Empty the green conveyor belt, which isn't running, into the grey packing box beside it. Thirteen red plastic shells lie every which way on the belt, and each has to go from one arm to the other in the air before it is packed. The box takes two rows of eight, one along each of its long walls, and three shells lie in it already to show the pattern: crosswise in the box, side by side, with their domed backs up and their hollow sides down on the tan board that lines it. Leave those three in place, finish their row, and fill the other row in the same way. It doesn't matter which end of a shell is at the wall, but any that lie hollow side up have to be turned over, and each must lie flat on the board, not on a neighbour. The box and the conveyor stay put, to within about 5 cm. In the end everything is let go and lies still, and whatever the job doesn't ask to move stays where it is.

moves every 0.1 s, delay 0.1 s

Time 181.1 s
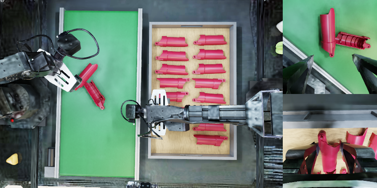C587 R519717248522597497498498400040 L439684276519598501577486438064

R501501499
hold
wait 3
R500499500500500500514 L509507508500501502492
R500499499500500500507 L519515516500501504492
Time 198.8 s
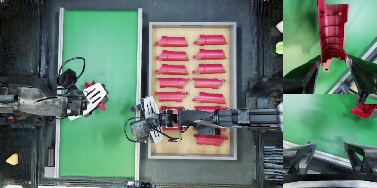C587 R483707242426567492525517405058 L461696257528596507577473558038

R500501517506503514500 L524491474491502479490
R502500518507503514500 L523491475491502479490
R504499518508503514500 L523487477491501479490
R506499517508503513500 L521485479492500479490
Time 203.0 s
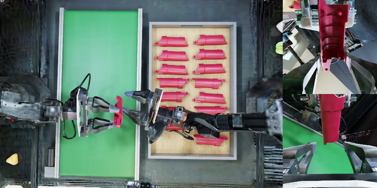C587 R476685259404507527482559421058 L477665248599516497512443581038

R480497508
R487494504
R492492500500500501500
R495494500
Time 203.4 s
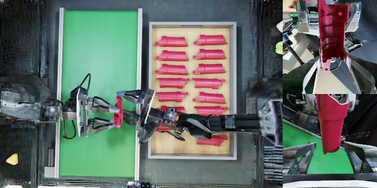C587 R471684260405506529480559422058 L477665248599516497512443581038

R496494501
R496494501
R496493501
R496494502
R496494502
R498496501500500501460
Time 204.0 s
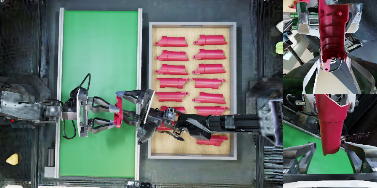C587 R470683260405506529480559421058 L477665248599516497512443581038

R499497501500500501460
R499498501501500500460
R499498500501500501464
R499498501500500500464
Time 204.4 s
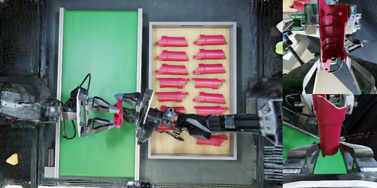C587 R470683260405506529480558421037 L477665248599516497512443582038

R499499500501500500464
L500501501501500500527
L499501500500500500527
R509501496498499499490 L486499500501500501523
R520507492496497497490 L472497499501500501505
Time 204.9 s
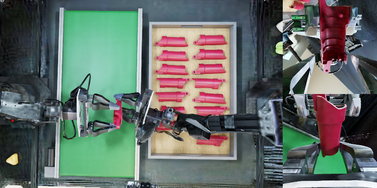C587 R470682260404505529479559422037 L476665248599516497512443581061

R513506478491492495490 L478498491505505505500
R502505467486488493490 L490502483508509509500
R499508460484486490490 L499511484512510513500
R500510459484486488490 L504513484513511514500
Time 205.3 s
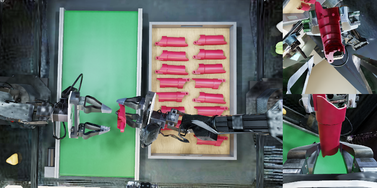C587 R472683253403513520489550414037 L471664245597523493520438576064

R503510459484487487490 L503514486513511514500
R505510459485488486490 L502512487513511514500
R509510460486488484490 L500511489513511513500
R512510461486489483490 L499510491512511512500
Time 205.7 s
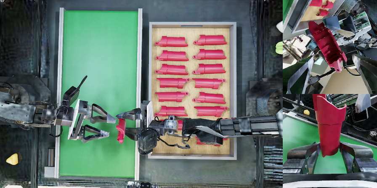C587 R473687240405530501509533406037 L472668238590540484541432561064

R517510463488490482490 L497510493512511512500
R520509464489491482490 L497508495513511512500
R523510467490493480490 L495507496514511512500
R525511471491494479490 L493507498513511511500
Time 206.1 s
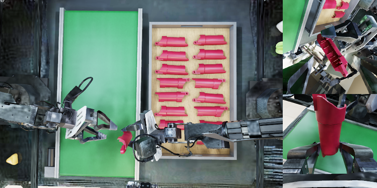C587 R479691228414549486525515404037 L471671234581555478559432544064

R528513475492496478490 L492506500513511511500
R529512477493497478490 L491505501512511511500
R531513482495498477490 L490503502512510511500
R531513485497499477490 L489503504512510510500
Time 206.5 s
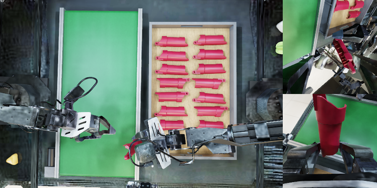C587 R489695220430568477530499405037 L469673233569569477572435525064

R532515488498501476490 L488502505512511510500
R533517490500501476490 L488502506511511510500
R534517493501502476490 L487500507510510510500
R533516494501502476490 L486499508510510511500
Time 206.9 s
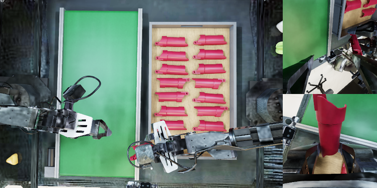C587 R501700218451584477526489404037 L465674233557579478582443506064

R533515496502503476490 L486498509510510511500
R533515496503504476490 L485498510510510510500
R533514497504504477490 L484497511510509510500
R534513498504503477490 L484495511510509510500
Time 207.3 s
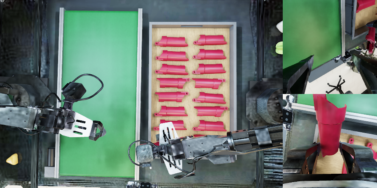C587 R512702218474595481517486403037 L460673235544588482588454489064

R533510500504504477490 L484494512509509510500
R533508501505504476490 L484493512509509510500
R534505501506504476490 L482494513508508511500
R534503502507504477490 L481494513508508511500
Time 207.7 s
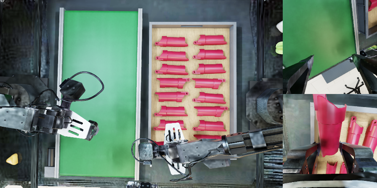C587 R523703219498599487508488401037 L454672237531594487591467474064

R532503502507504479490 L479493513507508511500
R530505503507504480490 L478492513507508511500
R525519502506503483490 L480492513506507510500
R519528501505501488490 L483492511506506509500
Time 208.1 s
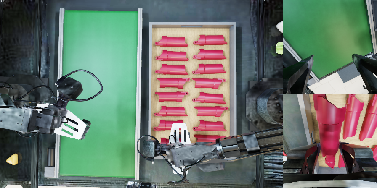C587 R533702221520598495500494400037 L447670240517598492590481462064

R516531500503500491490 L486493510505505507500
R514524499502500493490 L491495507503503504500
R511522500501500494490 L492495507503503504500
R508522500501501496490 L492495507503502505500
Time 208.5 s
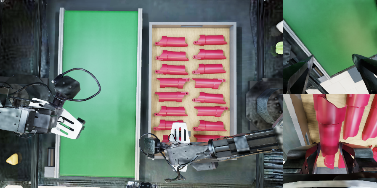C587 R535709221526597497499497400037 L443668243510599496589489456064

R507522500501500496490 L492494507502502505500
R508520501501500496490 L493495507502502504500
R508516501501500496490 L496496506502501503500
R506513500500500497490 L496496505502501503500
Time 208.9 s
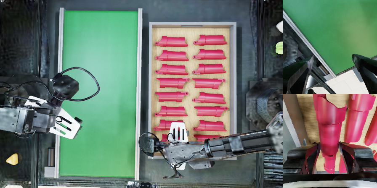C587 R535713221526596497498498400037 L441667244505600498588494453064

R504512499 L495496505502501503500
R502511499 L494496506502502503500
R501511498500500498490 L494496506502502503500
R500508498 L496496505
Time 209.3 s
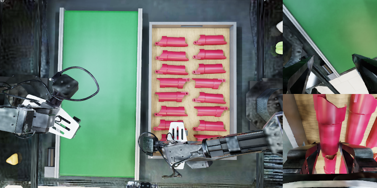C587 R534715221526596497498498400037 L440666245502600500587498450064

R502506499 L497498504
R504506499 L498499503
R504505499 L499499503
R504505499 L499499503
R504505499 L499499503
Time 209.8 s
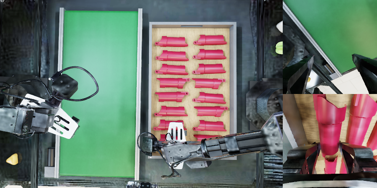C587 R534716221526597497498498400037 L439665245501600501586499450064

R503503499 L500499502
R503502500
R503501500
R502501500
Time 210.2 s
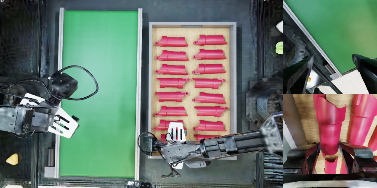C587 R534717220527596497498498400037 L439665246501600501587500450064

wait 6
R501500501500500500514
R501500501500500500507
R501499501500500500505
R500497500
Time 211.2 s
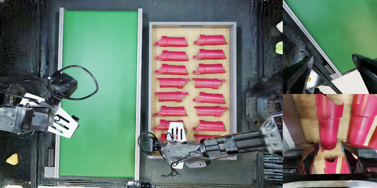C587 R534717220527596497498498400044 L439665246501600501587500450064

R499483499
R498470499
R500453506499500503515
R503444514499500504515
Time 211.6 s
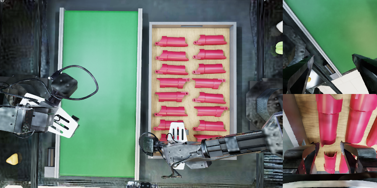C587 R536713221529596497498498400046 L439665246501600501587500450064

R511447527500500503510
R518454537
R523466538
R524476533
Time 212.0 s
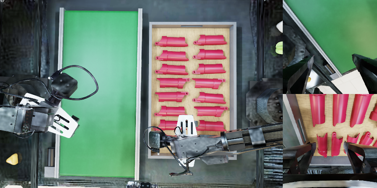C587 R540696230527596497499497400058 L439665246501600501587500450064

R520483527
R515488519
R513491516
R511493513
